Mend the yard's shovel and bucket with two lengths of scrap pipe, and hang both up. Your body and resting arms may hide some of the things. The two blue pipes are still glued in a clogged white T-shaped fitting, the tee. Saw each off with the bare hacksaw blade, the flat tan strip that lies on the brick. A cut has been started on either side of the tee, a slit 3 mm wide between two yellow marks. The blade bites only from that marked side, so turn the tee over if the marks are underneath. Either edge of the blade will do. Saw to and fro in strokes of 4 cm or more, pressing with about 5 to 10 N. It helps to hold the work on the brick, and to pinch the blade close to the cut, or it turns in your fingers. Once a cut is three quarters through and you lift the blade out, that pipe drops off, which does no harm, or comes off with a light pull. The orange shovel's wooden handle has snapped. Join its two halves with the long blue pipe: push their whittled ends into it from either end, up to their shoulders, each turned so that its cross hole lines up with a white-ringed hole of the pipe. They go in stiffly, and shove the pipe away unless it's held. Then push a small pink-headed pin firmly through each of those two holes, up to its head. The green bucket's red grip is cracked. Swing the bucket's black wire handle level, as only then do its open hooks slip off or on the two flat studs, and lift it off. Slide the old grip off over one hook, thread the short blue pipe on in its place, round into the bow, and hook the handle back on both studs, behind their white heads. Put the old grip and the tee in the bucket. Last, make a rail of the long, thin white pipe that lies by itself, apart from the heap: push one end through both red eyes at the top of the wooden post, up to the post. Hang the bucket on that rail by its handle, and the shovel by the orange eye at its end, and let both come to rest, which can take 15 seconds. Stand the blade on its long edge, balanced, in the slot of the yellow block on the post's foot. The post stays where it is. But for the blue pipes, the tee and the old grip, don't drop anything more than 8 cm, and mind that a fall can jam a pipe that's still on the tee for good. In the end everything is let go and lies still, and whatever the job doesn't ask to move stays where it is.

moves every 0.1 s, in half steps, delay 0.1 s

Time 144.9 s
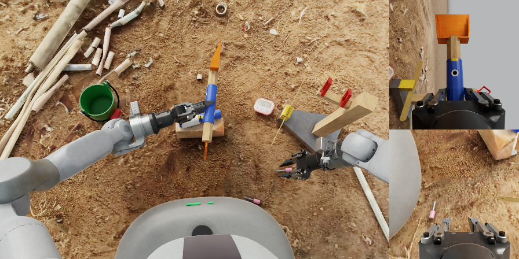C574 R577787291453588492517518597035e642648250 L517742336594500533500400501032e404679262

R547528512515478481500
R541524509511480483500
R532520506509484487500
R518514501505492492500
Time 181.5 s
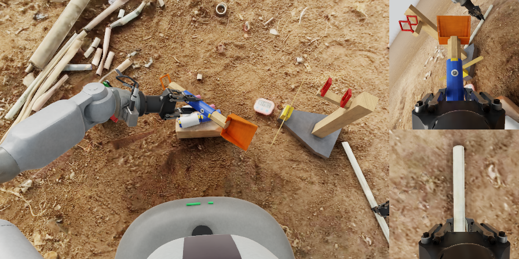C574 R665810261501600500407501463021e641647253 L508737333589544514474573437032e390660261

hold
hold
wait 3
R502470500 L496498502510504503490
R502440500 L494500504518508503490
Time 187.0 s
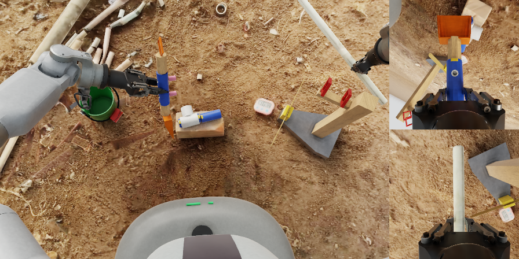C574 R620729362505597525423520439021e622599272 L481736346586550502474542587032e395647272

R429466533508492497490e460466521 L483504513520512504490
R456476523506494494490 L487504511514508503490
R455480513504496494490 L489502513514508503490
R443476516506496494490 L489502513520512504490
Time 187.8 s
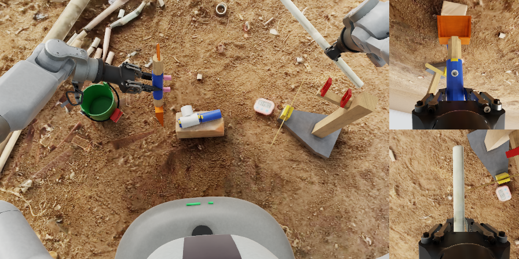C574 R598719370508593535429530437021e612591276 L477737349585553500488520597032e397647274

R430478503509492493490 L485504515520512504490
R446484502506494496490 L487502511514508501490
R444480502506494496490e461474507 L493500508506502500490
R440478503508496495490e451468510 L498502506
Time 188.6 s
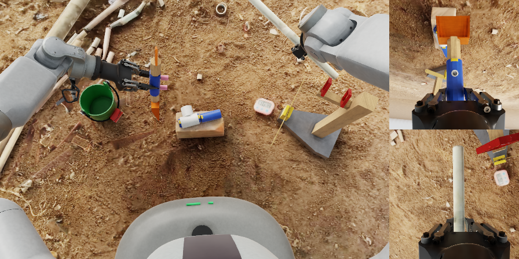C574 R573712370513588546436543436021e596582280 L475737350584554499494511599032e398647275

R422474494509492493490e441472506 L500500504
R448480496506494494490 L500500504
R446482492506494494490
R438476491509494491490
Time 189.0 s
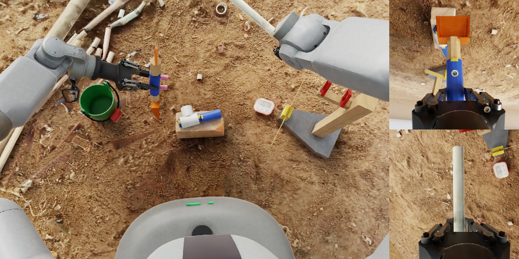C574 R564709370515585551439548437021e589579281 L475737350584554500493511599032e398647275

R423472488509492491490
R444480492506494494490
R449478486507494490490
R443472482509496487490
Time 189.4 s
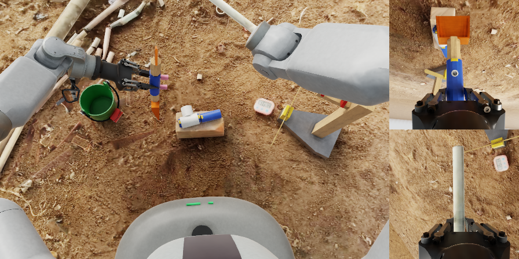C574 R553705368519581555444555438021e582576281 L475737350584554500493511599032e398647275

R426468476509492487490e458492503
R447476484505492490490e480500504
R482488471505494490490
R511492461505496486490
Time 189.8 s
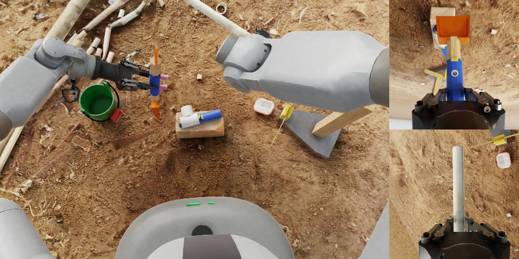C574 R544700364523576560451563439021e576575281 L475737350584554500493511599032e398647275

R513496459503496486490
R520496475503498492490e520502498
R523500484e534508501
R521504488
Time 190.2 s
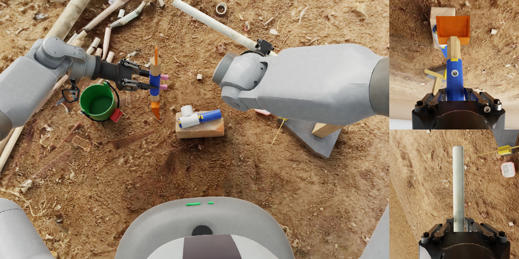C574 R548700357526574562456566439021e577574280 L475737350584554500493511599032e398647275

R517504491
R517502493
R516500495
R516498495
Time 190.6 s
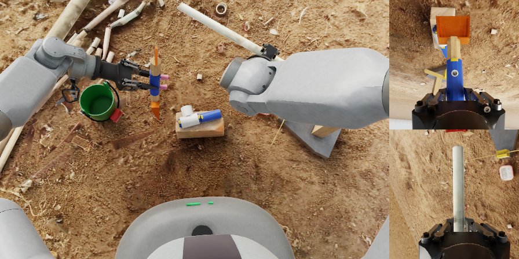C574 R550701356526574562456566439021e580574280 L475737350584554500493511599032e398647275

R516498495
R512498497
R508496499
R504496502
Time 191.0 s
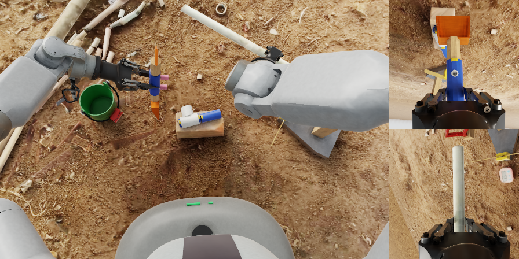C574 R552701355526574562456566439021e581574280 L475737350584554500493511599032e398647275

R502496502
R502496502
R502496502
R502496502
R502496502
R502496502
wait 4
R508502497
R512504495
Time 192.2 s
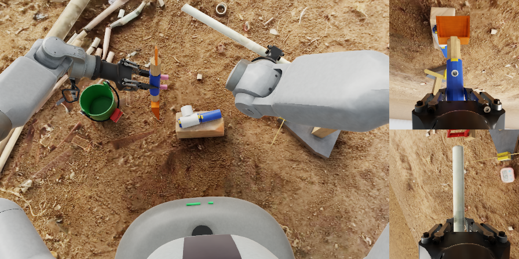C574 R552701355526574562457567439021e582574279 L475737350584554500493511599032e398647275

R512506495
R512504497
R512504495
R512506495
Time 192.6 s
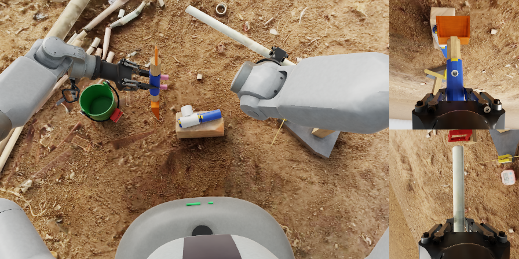C574 R555701355526574562457567439021e584574279 L475737350584554500493511599032e398647275

R508506497
R504502498
R498502498
hold
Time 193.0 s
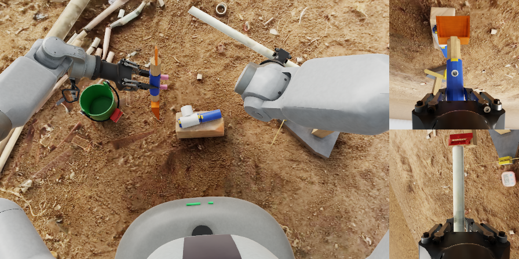C574 R556702354526574562456567439021e585574278 L475737350584554500493511599032e398647275

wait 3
R508504495
R517506491
R525506488
R527504488
R531506486
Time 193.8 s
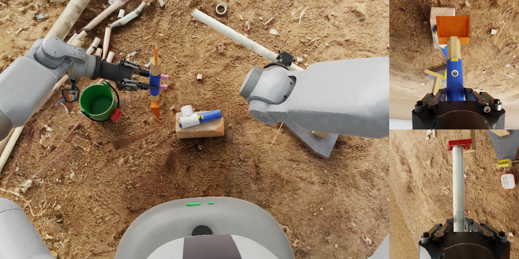C574 R560703352526574562457566439021e587574278 L475737350584554500493511599032e398647275

R531506486
R527506488e507494490
R523504490e501492492
R519502491
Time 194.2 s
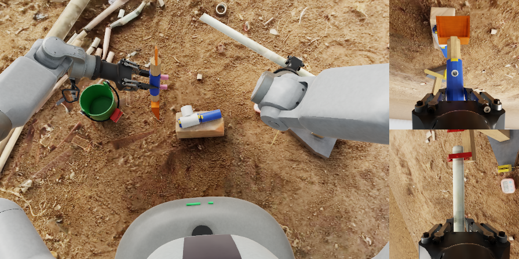C574 R565704350526574562456566439021e590573276 L475737350584554500493511599032e398647275

R515502491
R515502493
R515504493
R515504493
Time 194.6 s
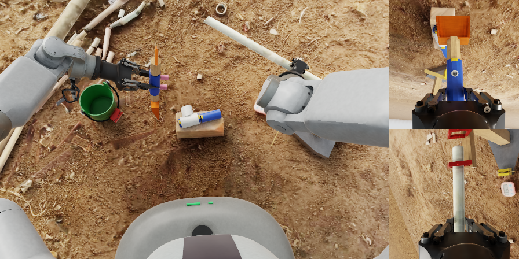C574 R567705349526574562457566439021e591573275 L475737350584554500493511599032e398647275

R512502495
R508500499
Re492496499
Re492496499
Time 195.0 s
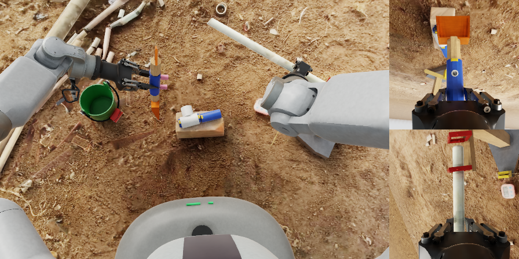C574 R569705348526574562456566439021e592573275 L475737350584554500493511599032e398647275

hold
hold
hold
R508502499498504498490
R514506497498506498490
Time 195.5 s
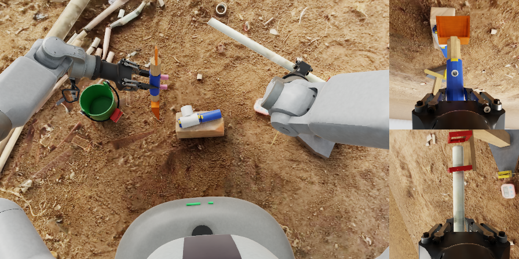C574 R569705347527574561456566439021e591572274 L475737350584554500493511599032e398647275

R516504497
R519506491
R521506490
R521504490
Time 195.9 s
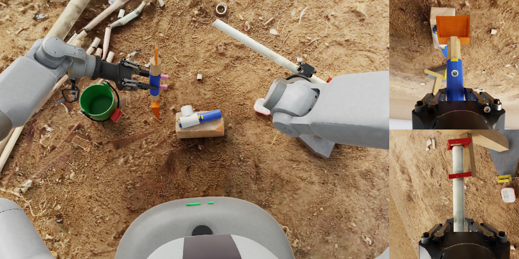C574 R573706346528574561456566440021e592573274 L475737350584554500493511599032e398647275

R521506490498500498490
R519506491
R517506493498500498490
R515504493e492496499
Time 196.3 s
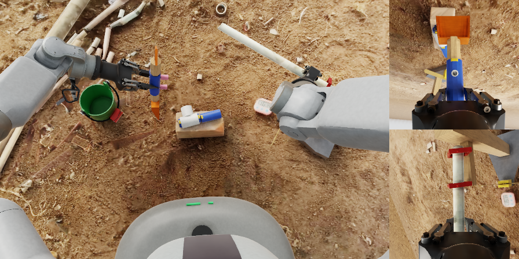C574 R576707345529574560457566439021e593572273 L475737350584554500493511599032e398647275

R508502495498500498490e488494501
R508502497
R510506495498500496490
R512506495
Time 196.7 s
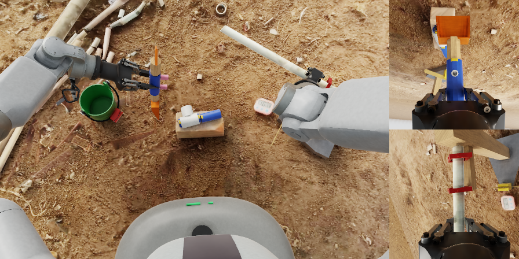C574 R578707344530574560458567439021e592572273 L475737350584554500493511599032e398647275

R506506496
R502504498
hold
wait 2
R502502498500500498533
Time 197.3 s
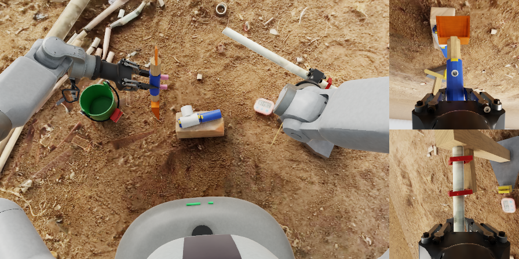C574 R579708344531574559458567438021e592572274 L475737350584554500493511599032e398647275

R502502498500500498533
R500500498500500500529
R498500498498500500511
hold
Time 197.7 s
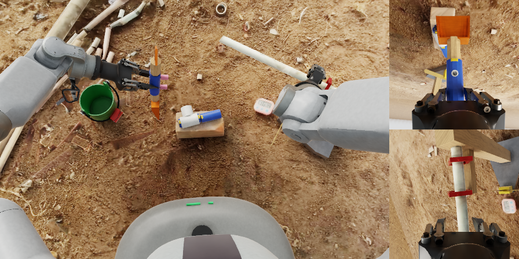C574 R579708343532574559459567438053e592572274 L475737350584554500493511599032e398647275

hold
R498498504
R498498504
R489476483
R479454464502502502500
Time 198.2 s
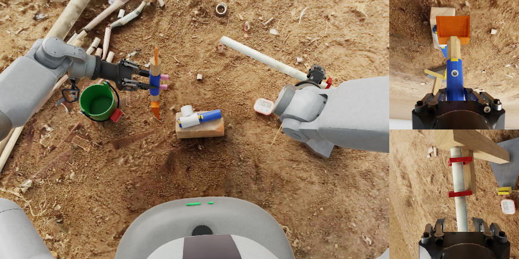C574 R579707342532575558458566438053e591570272 L475737350584554500493511599032e398647275

R469444458
R478464470
R476484476499514508500
R472496474497528518500
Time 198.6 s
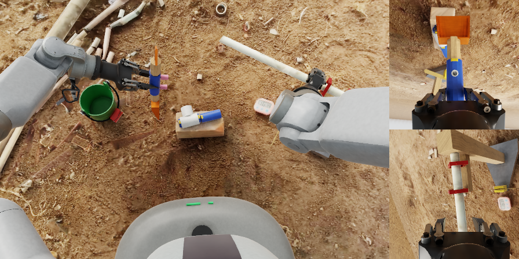C574 R575700335533576556452565441053e591566267 L475737350584554500493511599032e398647275

R461506487498530520500
R464520495500532520500
R464536497498530520500
R466540499498530520500
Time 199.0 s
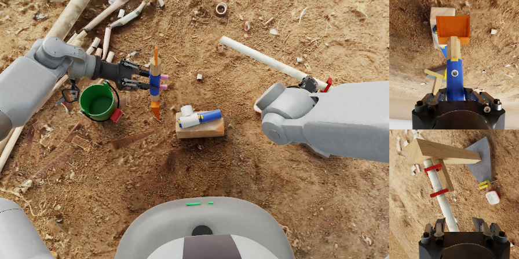C574 R568704331534582547431555454053e590569271 L475737350584554500493511599032e398647275

R466542503498532520500e511546543
R466546503498532520500e517552543
R463548505498534522500
R465548507498534522500
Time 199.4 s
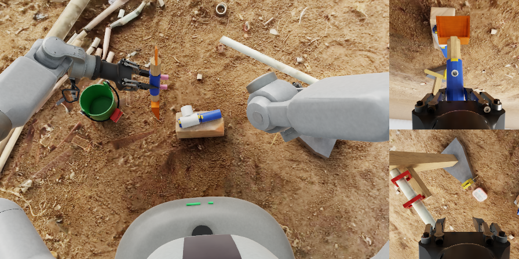C574 R562714331532587537414543472053e590577279 L475737350584554500493511599032e398647275

R467548510498532520500
R469550508498532520500
R471544510499530518500e518554529 L525502516
R475540510499526516500e520552526 L550504534
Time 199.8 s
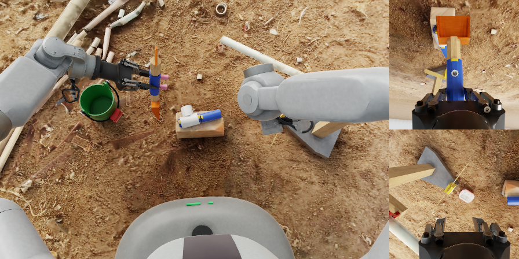C574 R556724332528592529405531492053e591586285 L475738352584555500493511599032e400648277

R477532508499522514500 L557502537
R479532506497522514500 L551504536
R477536506497524516500 L549508540
R481532509499524514500 L552506534
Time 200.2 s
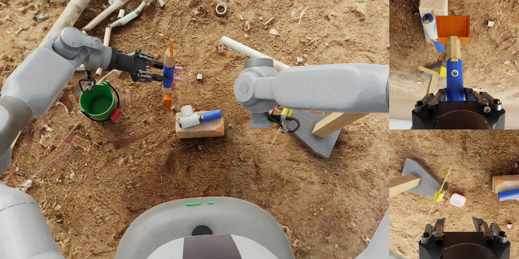C574 R551731333522595523403521508053e593594289 L488738359584554500494511599032e409651283

R479532508499524512500 L554506532
R477536508499524514500 L554510534
R479534506499520514500e515542511 L554508528
R481530507497520512500e517540507 L552512524
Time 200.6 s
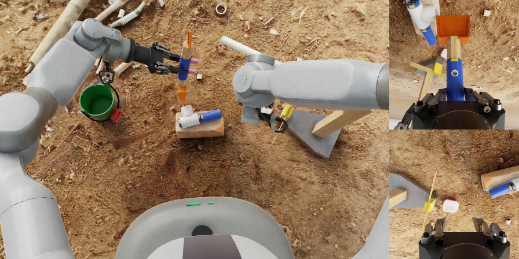C574 R547738334517597519404512523053e594601292 L500739365584554499494510599032e421654288

R480530504497522514500 L554518526
R479532508499524514500 L564520525
R490520505499514508500 L539512515
R483526507499518512500 L507504509
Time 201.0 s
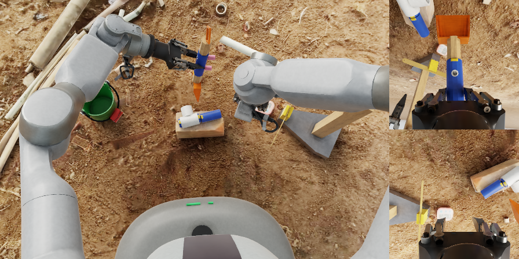C574 R544744335512598515407506536053e596609294 L512742369584554499494510599032e431658291

R473540508497530518500 L490502505
R473552508494536520500
R471550512496534520500
R471548512498534520500
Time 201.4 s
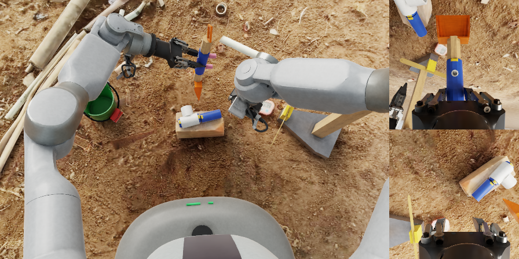C574 R537754336500599511419494559053e599620295 L510742370584554500493510599032e432658292

R471550510496534520500e520568498
R471550510496534520500e520572496
R471548512496536520500
R471546514496536520500
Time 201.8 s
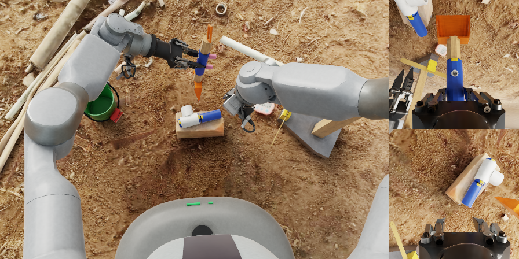C574 R531763337490599509435486575053e601631294 L510742370584554500493511599032e432659292

R471548514496536520500
R485530509497520512500
R489524507497516510500
R483526511499522512500
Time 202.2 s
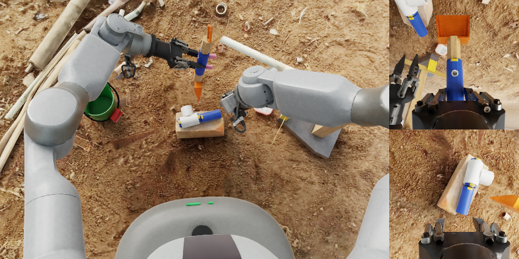C574 R527770339481598510451482586053e602640293 L510742370584554500493511599032e432659292

R486532503497522512500
R492518503500512506500
R493512508500510504500
R490514505500512506500e507528490
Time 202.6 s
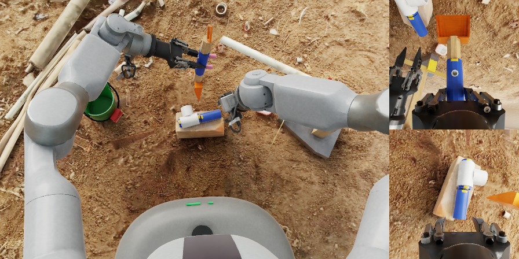C574 R525775340477597511462481591053e603646292 L510742370584554500493511599032e432659292

R492516503500512506500e507528490
R494512504500510506500
R496510506500508506500
R494512504498508506500
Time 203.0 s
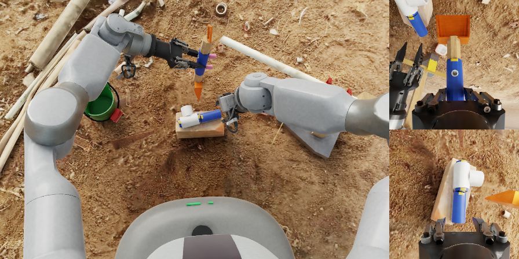C574 R523778340473596512469480593053e604650291 L510742370584554500493511599032e432659292

R496512504498510504500
R496508506500506502500
R496504502
hold
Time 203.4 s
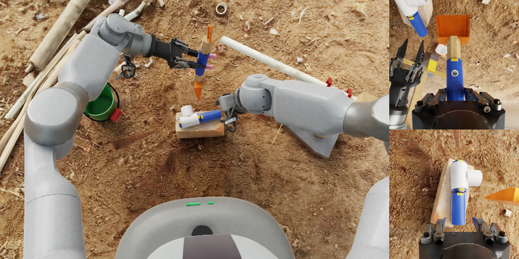C574 R522779340472595512474480594053e603653291 L510742370584554500493511599032e432658292

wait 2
R492524503502502496500 L505502492500500504490
R485550507503504490500 L509504487498500506490
R486538499500502494500 L511500487
R490532503 L515498491
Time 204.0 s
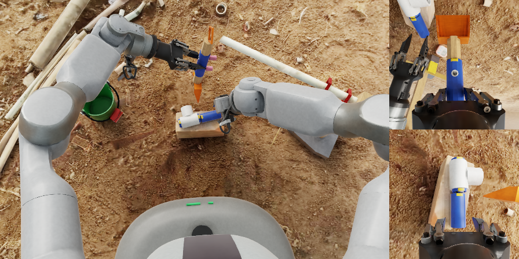C574 R519786341476596514475480595053e598657291 L512743368583556499493512599032e430657291

R495536510 L513500493
R496530504 L510500495
R498510502500500498460 L513500493
R502502502502500498460 L517500493
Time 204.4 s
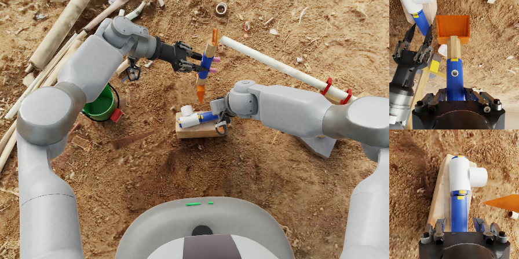C574 R519790342476596514475480595038e595659292 L514743367583556499493512599032e430656291

R502500500500500498460 L519500489
R502500498500500500468 L519500489
R502500498500500500468 L517500491
R502500498500500500468 L515498493
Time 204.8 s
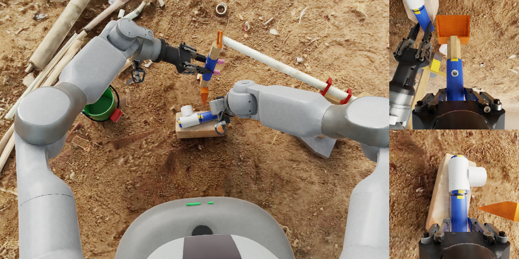C574 R519790342476596514475479595032e595659292 L518743365583556499493512599032e429656291

L512498495
L510500495
L513500493
L513500493
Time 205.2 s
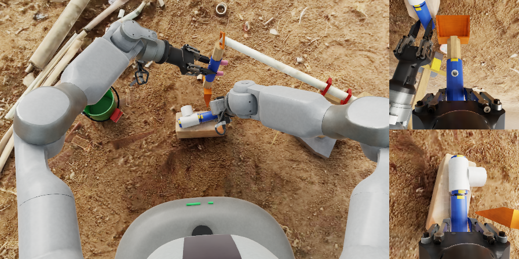C574 R519790342476596514475480595032e595659292 L519743365583556500492512599032e429656291

L511500493
L508498495
L504500498
hold
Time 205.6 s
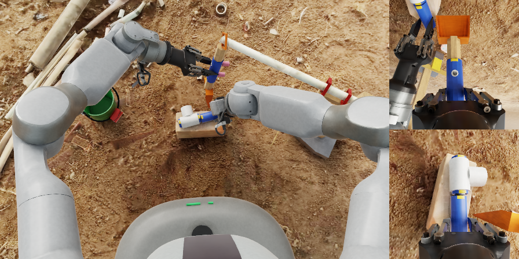C574 R519790342476596514475480595032e595659292 L520743364583556499493512599032e429655291

hold
hold
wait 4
R514496503
R528492504
